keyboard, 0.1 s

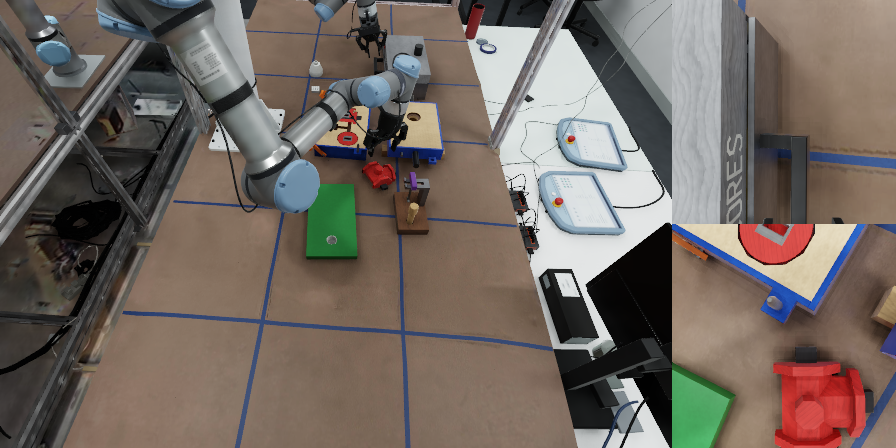R 163 853 903, -11 99 -6, 90 12 42, 88. L 181 870 1559, 24 97 -1, -97 24 4, 42. Camera 986, 1 82 58, 100 -1 0

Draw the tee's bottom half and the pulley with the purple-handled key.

R> r1 L> x1
